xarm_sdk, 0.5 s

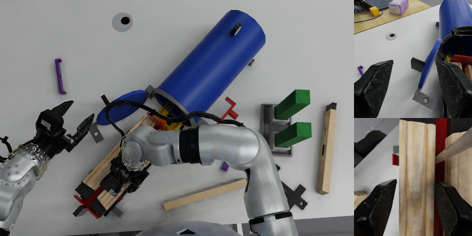R 151 136 88, -37 37 -85, 69 73 2, 43. L 293 204 200, 76 -50 -42, -55 -84 0, 49. Camera 123 12 839, 23 -1 -97, -4 -100 0
right.set_servo_cartesian([151.4, 136.2, 88.1, 179.0, -31.8, 137.1])
right.set_gripper_position(440)
left.set_servo_cartesian([293.1, 204.0, 199.5, -180.0, -65.2, -33.2])
left.set_gripper_position(509)

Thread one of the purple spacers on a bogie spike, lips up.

right.set_servo_cartesian([160.6, 129.3, 127.8, 178.8, -32.1, 136.9])
right.set_gripper_position(437)
left.set_servo_cartesian([300.5, 237.4, 182.9, -172.1, -65.2, -32.9])
left.set_gripper_position(522)
